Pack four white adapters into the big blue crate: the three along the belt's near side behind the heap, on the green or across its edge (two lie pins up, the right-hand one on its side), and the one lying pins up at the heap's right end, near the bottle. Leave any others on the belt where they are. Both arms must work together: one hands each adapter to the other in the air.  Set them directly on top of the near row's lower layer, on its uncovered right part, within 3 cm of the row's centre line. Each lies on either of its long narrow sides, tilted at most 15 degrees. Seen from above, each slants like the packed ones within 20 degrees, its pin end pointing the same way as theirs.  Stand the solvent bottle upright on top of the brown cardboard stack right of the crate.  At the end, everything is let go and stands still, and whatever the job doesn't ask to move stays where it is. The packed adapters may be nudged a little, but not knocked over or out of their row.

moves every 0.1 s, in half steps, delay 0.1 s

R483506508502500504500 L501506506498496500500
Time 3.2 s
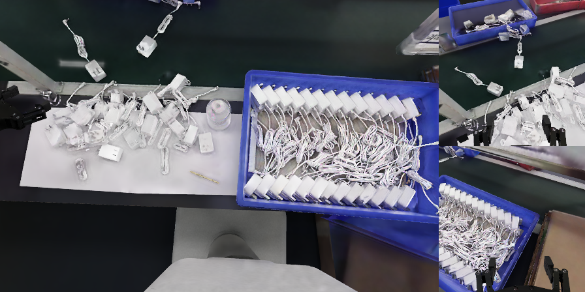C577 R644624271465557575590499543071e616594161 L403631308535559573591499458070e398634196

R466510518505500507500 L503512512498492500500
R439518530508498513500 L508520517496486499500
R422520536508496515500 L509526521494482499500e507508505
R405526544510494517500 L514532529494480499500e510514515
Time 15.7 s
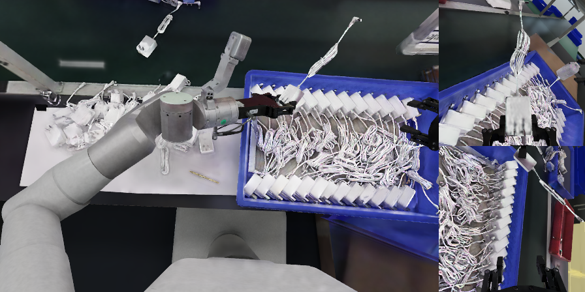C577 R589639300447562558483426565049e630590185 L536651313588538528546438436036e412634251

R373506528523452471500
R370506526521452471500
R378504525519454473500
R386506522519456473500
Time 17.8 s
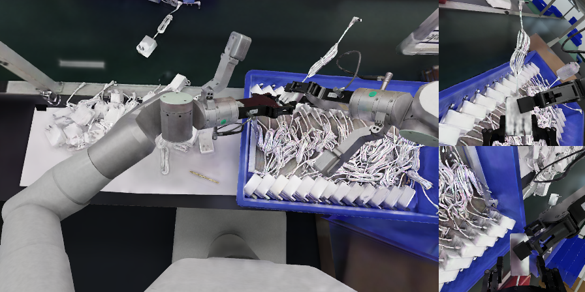C577 R541649316442568544432430519049e630571236 L536651313588538528546438436036e412634251

R500504502500500500460
R500502502500500500463
R500500502500500500476
R500500502500500500476
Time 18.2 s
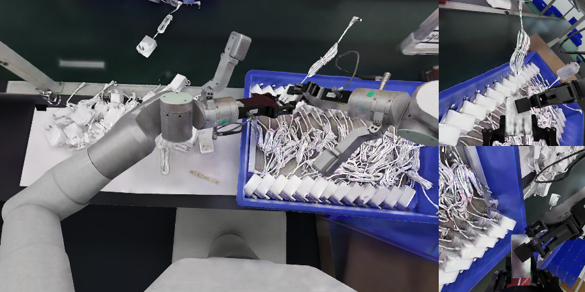C577 R541650317441568544432429519025e629571236 L536651313588538528546438436036e412634251

R500500502500500500476
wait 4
L502500500500500500519
L502500500500500500519
L502500498500500500517
L500500500500500500505
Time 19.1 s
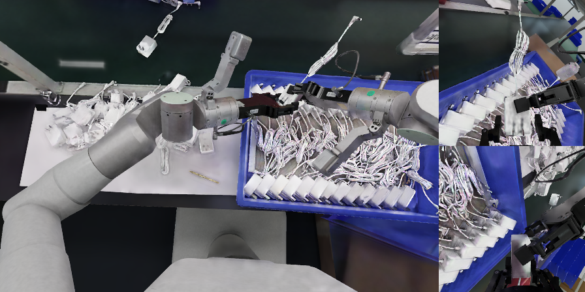C577 R541650317441568544432430519025e629571237 L536651313588537528546438436053e412634251

hold
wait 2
L483496496
L471488492
L448480488
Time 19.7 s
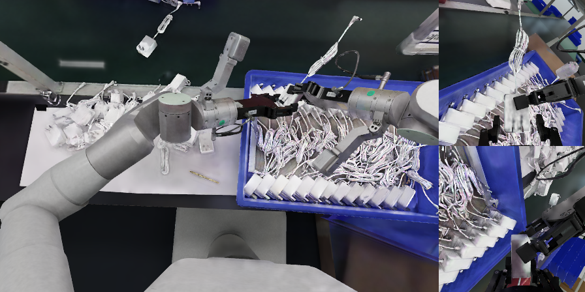C577 R541650317442568544432430519025e629571236 L533651312588538528546438436053e409633250

L434474486500500502500
R507504489496502499490 L415494513503496510500
R516508480492502497490 L404510534508494515500
R526510468487504494490 L398526553508492519500e463474476
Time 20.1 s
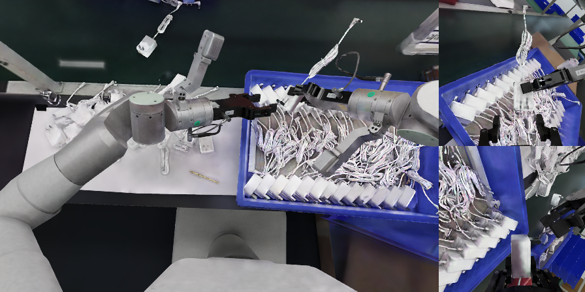C577 R542650316442570542431430521025e630571235 L521649312587541529549441436053e401628246

R533512462483508492490 L399532561509492521500e474480483
R538514453481510492490 L401534563509492521500
R544518446479510493490 L399534563509492521500
R545518444477510493490 L395532566509490521500
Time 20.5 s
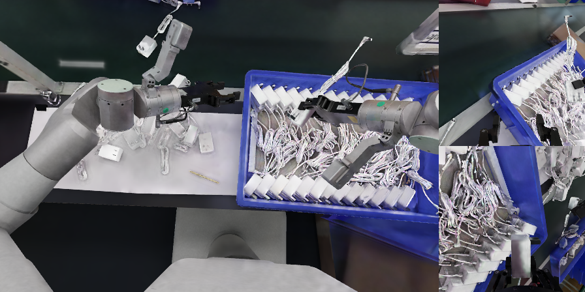C577 R550654305450579534429440535025e632572229 L498656325577552537561455435053e394622243

R545518444475510491490 L395534566509490521500
R546518446477510491490 L395536564509492521500
R546518446477510491490 L395536566509492521500e496494500
R545518444477510491490 L395536566509490523500e500498502
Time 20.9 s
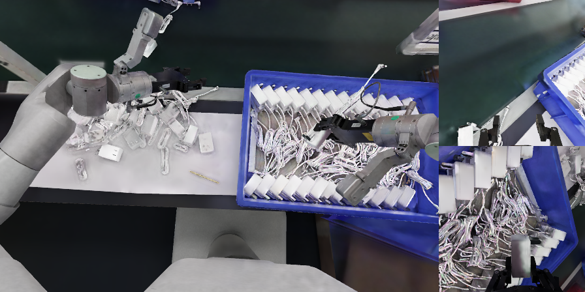C577 R558658295457587524428451549025e634574222 L479663336568560543570467436053e392618242

R545518444477510493490 L397534565509490521500
R543520444477510493490 L397532565509492521500
R546520446477510491490 L393534566509492521500
R542518448477510491490 L401532561506492519500
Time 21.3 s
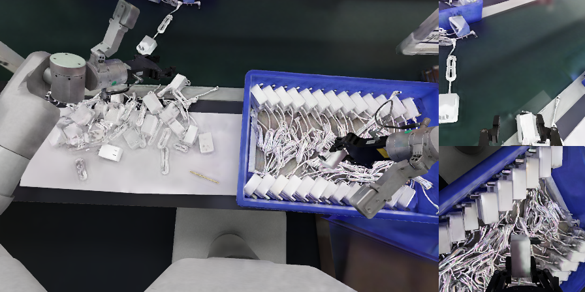C577 R568662283464593510429466561025e635576215 L458671350555566551577483439053e392617244

R538516451479510493490 L410530556506492519500
R533514460483508494490 L427524547508494515500e514510514
R530514468485508496490 L440520540505496511500e514512512
R521510477490506497490 L459514529503496506500
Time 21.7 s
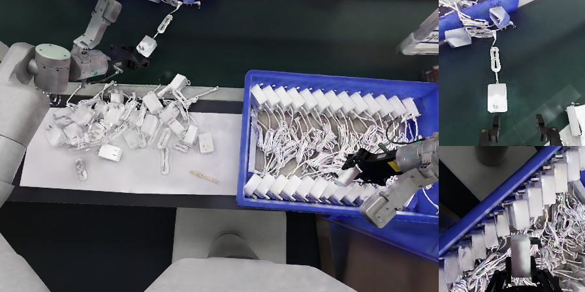C577 R576666273470595498432480570025e635578211 L439678361543571557581498442053e394617247

R516508482492504497490 L470506522503496506500
R509504489 L487502512
R503504496 L499500504
hold
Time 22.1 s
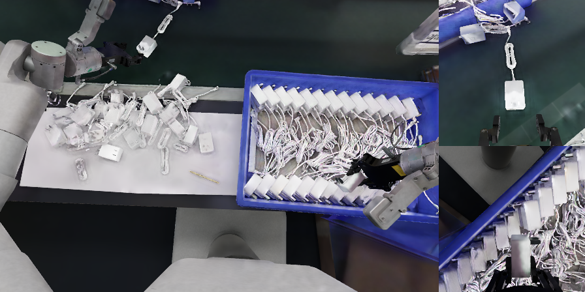C577 R577666271471596495432483572025e635578210 L435679363540571558583500444053e395617249

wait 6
R497512494495494495490 L505512511
R492526487491490489490 L511524521
R487542479486484484490 L520536530
R485552476481482480490 L523544537
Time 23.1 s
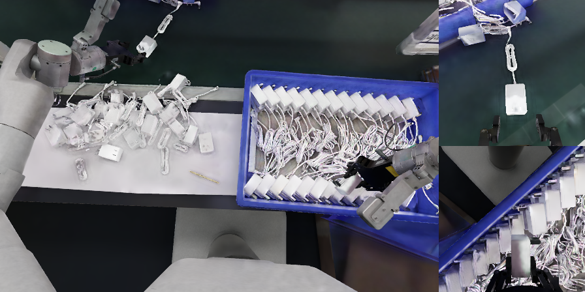C577 R576671269477597489428491569025e634576218 L437683367539571559582501443053e399619252

R488546481486486488490 L520536530
R493534489493492495490 L515526520
R499522494 L508514515
R500514498 L507510509
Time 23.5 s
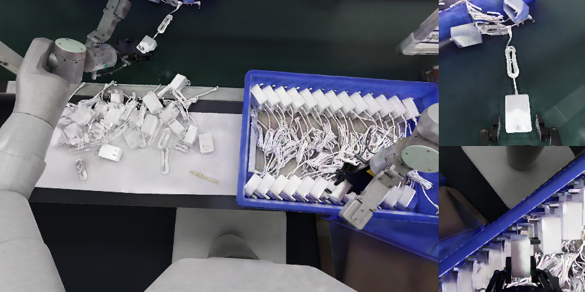C577 R575679266484597481424500565025e632573230 L441689372540571558582500443053e405621257

R500506500 L503504506500500500460
Re497490506 L500502502500500500460
Re499490504 L500500500500500498460
R500498504 L500500500500500498465
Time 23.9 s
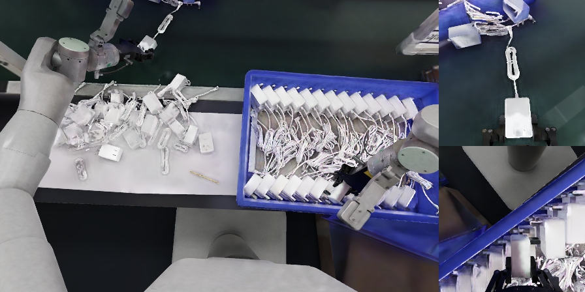C577 R575680266484597481424500565025e632573231 L441690373540571559582501443036e406622259

L500500500500500500465
L500500500500500500465
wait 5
R500500500500500500514 L500480498
R500500500500500500512 L502458498
R500500500500500500510 L511430495501500496490
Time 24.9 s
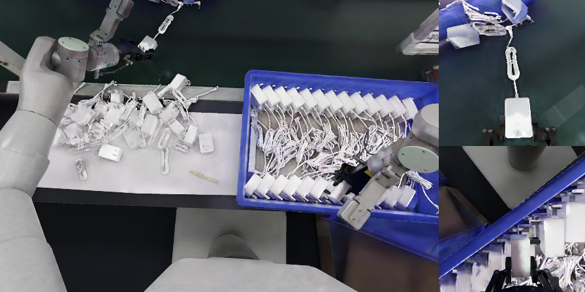C577 R575680266484597481424500564030e631572231 L442688372540571558582500443036e405621258

L525414489501502494490
R500488500502502504500 L556420467500504486490
R498478500505504505500 L582434449499504480490
R499462504509508509500 L597460435497504478490
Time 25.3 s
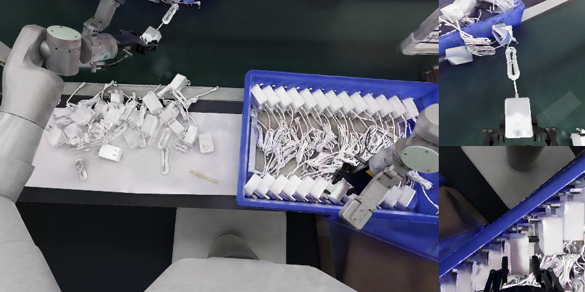C577 R575678267483597482424499565036e632573229 L450673367546568557581493442036e400619254

R497450508512510513500 L602472433497504476490e503542461
R491436525521514520511 L604478428495506474490e511550462
R487428538527514523511 L608476430495506472490
R474434554531504518509 L606476432497504474490
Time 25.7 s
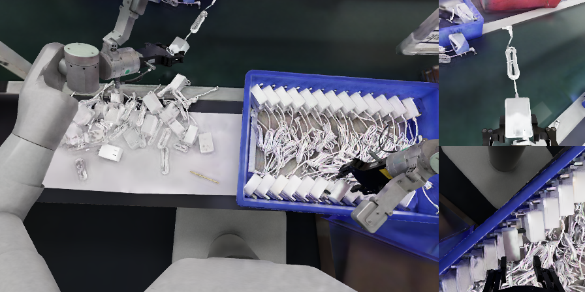C577 R574668269472596494430484570042e635576215 L471666354559560554577477440036e400627247

R464446563532494514500 L606476430497504476490
R458454564534486512500 L606476428497506474490
R455458562533484510500 L606474430497506474490
R455458560531482508500 L606476430497504474490e546554466
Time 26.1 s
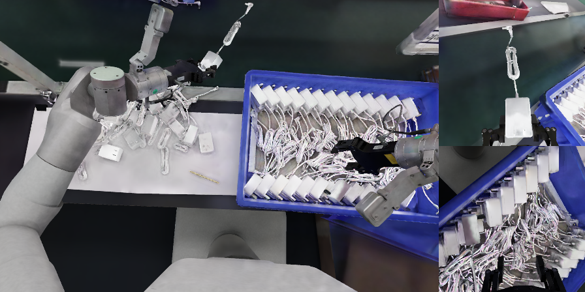C577 R565656284461590517430459558047e635578210 L495661339572549550569461439036e406636240

R455458558531482508500 L608474430497506474490e554556465
R455460562532482510500 L608474430495506472490
R457462562531482508500 L604474432495504474490
R461466557527484507500 L601476435495504476490
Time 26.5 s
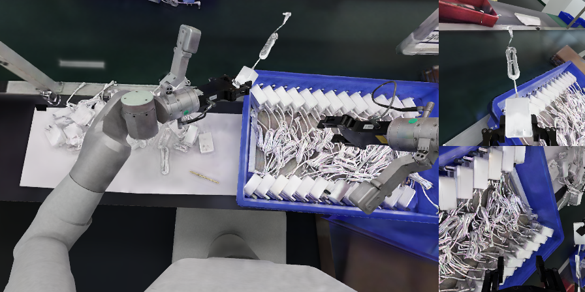C577 R556647298451581532427442537047e635575216 L516655326581536547559448438036e415645234

R462468549525486507500 L597478435495504476490
R469474542521488505500 L580482446498504480490
R474480534517490506500 L567486453498504484490
R483488524512492502500 L546490468499502488490e534518480
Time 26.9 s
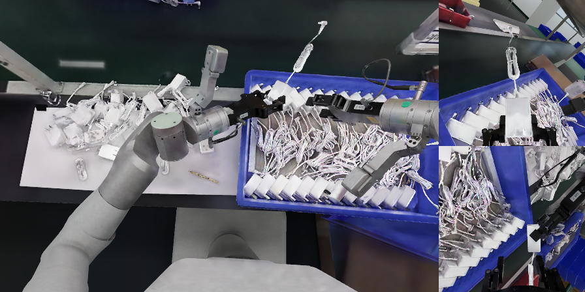C577 R549641306445573539428434522047e634572221 L532652316586526544550440438036e422650230

R488494516508496501500 L533492476499502492490e528514482
R493496509 L517494488
L506496497
hold
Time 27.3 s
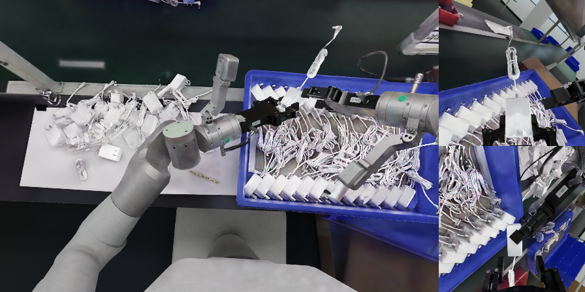C577 R547639309443571542428432517047e633571223 L537651312588522543547437438036e427653227

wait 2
R495512507
R492522513
R484536518
R480544521500498500500
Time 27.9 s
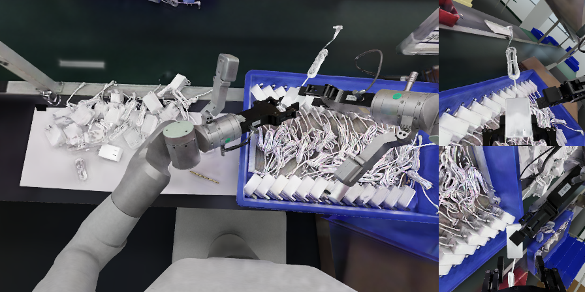C577 R546642312443570543429432516047e632570227 L537650312588522543546437438036e427653227

R482540514
R485532508
R488520503
R492514501
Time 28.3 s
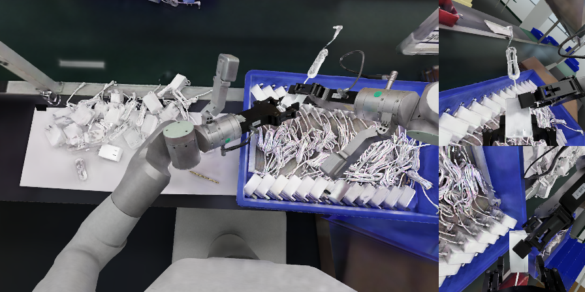C577 R542648315442570542429432515047e630569234 L537650312588522543546437438036e427653227

R498508500498500500460
R500504500498500500460
R500502500500500500465
R500500498500500500476
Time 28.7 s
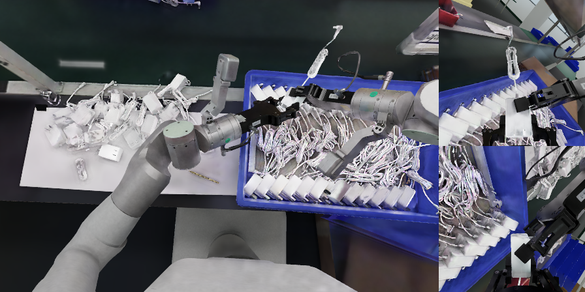C577 R542649315442570542429432516025e629569236 L537650312588522543546437438036e427653227

R500500498500500500476
R500500498500500500476
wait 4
L500500500498500500519
L500500500498500500519
L498498500500500500517
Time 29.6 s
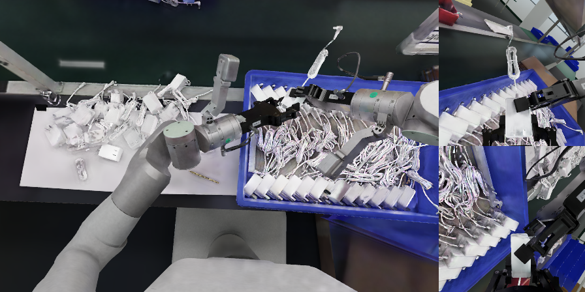C577 R542649315442570542429432516025e629569236 L537651312588522543546436438043e427653227

L498498502500500500505
hold
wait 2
L485498494
L472496487
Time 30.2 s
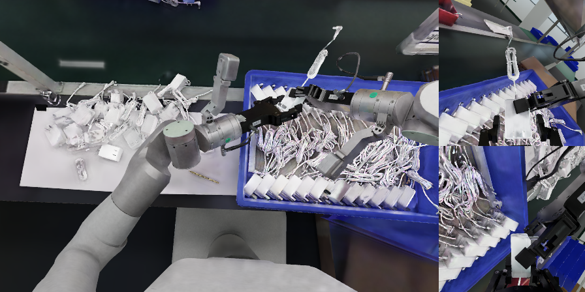C577 R542649315442570542429432516025e629569236 L537650312588522543546436438053e425652226

L455492479
L444490473
R513504488494502499490 L424504491500498514500
R527510476489506495490 L410518509499498526500
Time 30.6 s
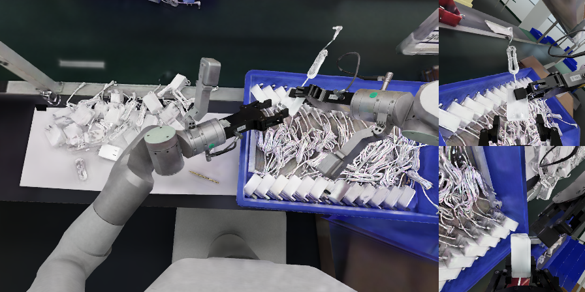C577 R542649315442571541428432517025e630569235 L527649308587524542547437438053e419650223

R545516460483510494490 L405524532500498534500
R556520447477510493490 L407532544499498538500e466474531
R571522437473514491490 L406532550499498540500e469472538
R580524429470516490490e519530427 L406532552499498540500
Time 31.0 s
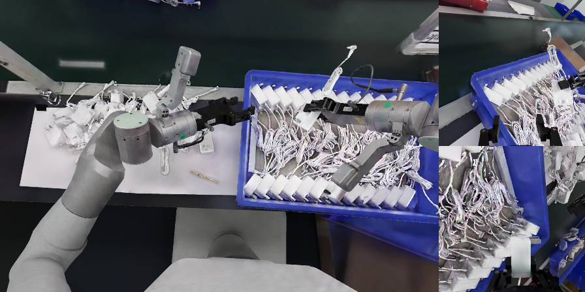C577 R555654304451581532426442533025e633572225 L507656314577548542563451440053e409644227

R581524425468516490490 L404534554501498542496
R580524428469518492490 L402534553499496542500
R580524428468518490490 L404536550497498543495e458442550
R581526425468518490490 L404536550499498542500e458436554
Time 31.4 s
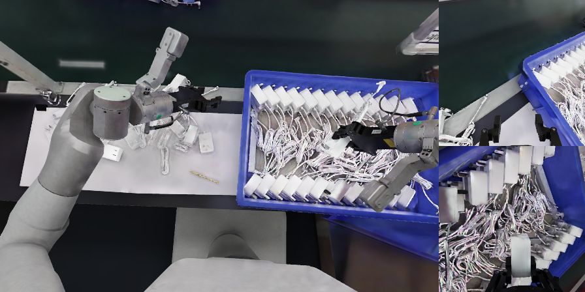C577 R570659290460590518426456551025e635577213 L489663323561567542575469441050e404638235

R576526432471516492490 L404536550499498542500
R573526438473516491490 L415534543499498538500
R560520448477512493490 L432526537498500531500
R549516456481510494490 L443522529497500525500e484454532
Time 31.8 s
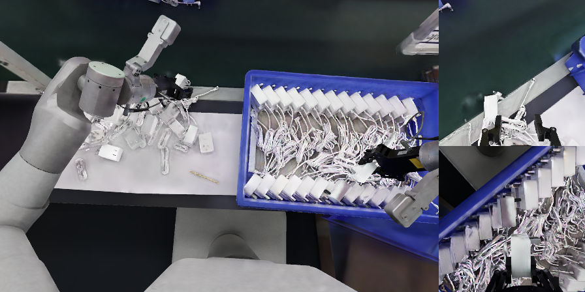C577 R585664276468595503430474566025e635582204 L471670333539582542581491442048e399628243

R536512467485508496490 L458516521498500518500e483458526
R525510477490506497490 L466512516500500516500
R513506488496504499490 L485506508501500508500
R503502496 L496502500
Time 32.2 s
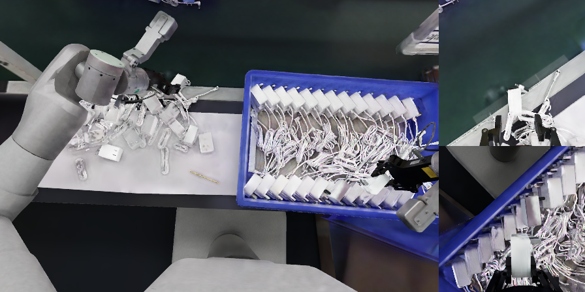C577 R592667270471596496432483572025e635583200 L463673337529586541582500443048e397622248

hold
hold
hold
R495514491493494495490 L505518505500496500500
R490526485489490489490 L507532511500492500500
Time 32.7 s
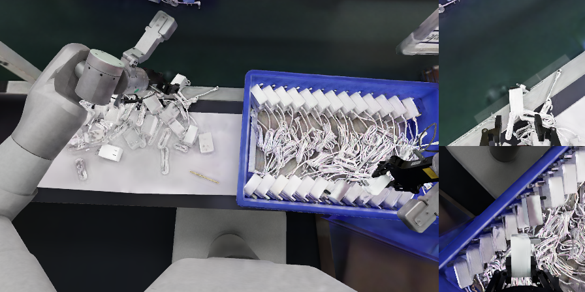C577 R592667269471596495432484572025e635583202 L463673337528586542582501443048e398622248

R485544480484484484490 L516548514498490498500
R483556474481480480490 L518556518498488498500e520510516
R489548479486486486490 L516548516500492500500e510496519
R497534488493494495490 L510534513
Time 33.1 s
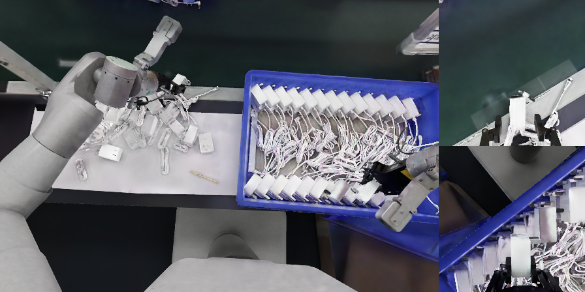C577 R589675266483597484425497566025e635577214 L465683340526586543586500449048e401625250

R501522496 L507520511
R501516496 L507514505
R502510498 L504506503498502500460e497488510
R502504498 L502502502500502500460e495486509
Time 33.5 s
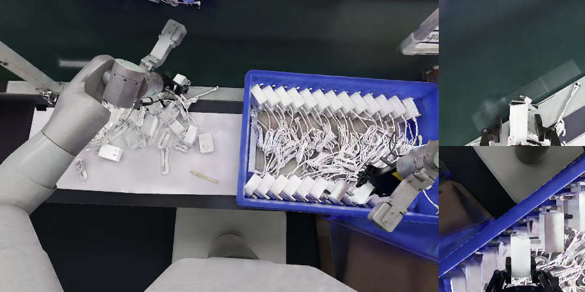C577 R589680265484597482424499565025e635576219 L467687342525587543586500449036e402625252

L498498502500500500464
L500500498500500500475
L500500500500500500475
L500500502500500500475
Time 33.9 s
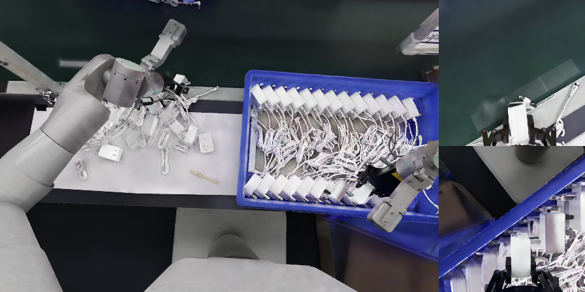C577 R589680265484597482424500565025e635576219 L467687342525587543586500449026e402623253

hold
hold
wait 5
R500500500500500500514 L500478498
R500500500500500500512 L500456498
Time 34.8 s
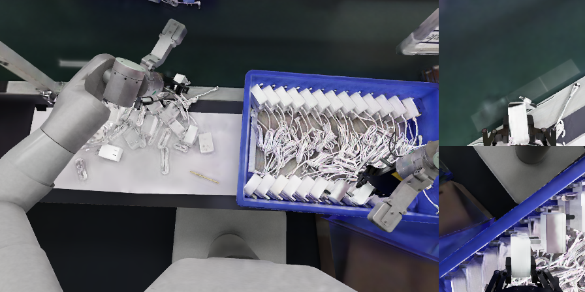C577 R589680265484597482424500565026e635576219 L467686341525587542586500449026e401622252

R500500500500500500510 L507424495507506493490
L514408486511510489490e460456489
R500482502504502503500 L529404458518522480490e439442461
R498466502507506507500 L542406436527534470490
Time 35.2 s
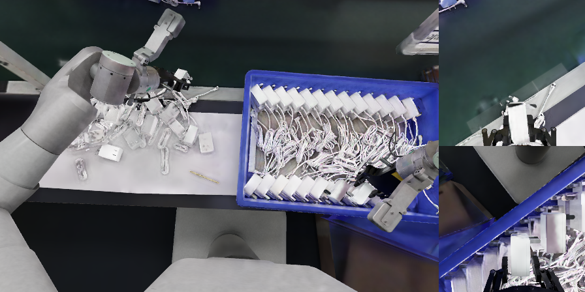C577 R589679265484597482424500565036e635577217 L471671339535582545582496444026e396618250

R494438515516516518510 L550426415528540466490
R491416525523522525510 L551440407530540464490
R462414517519534540510 L553446405528542462490
R432418501512542551505 L554450402526542465490
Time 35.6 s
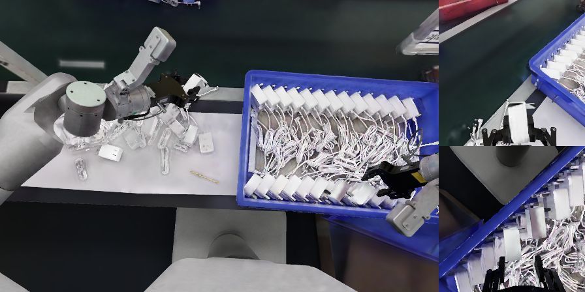C577 R587667267469595493434483573045e635583200 L483654323568557546560492421026e384607237

R422426488505536556500 L555450406528540464490
R419430484502528560500 L556450404528542462490
R424434485500520564500 L557448406526542463490
R426434487500512566500e490490469 L555446410526542463490e511540495
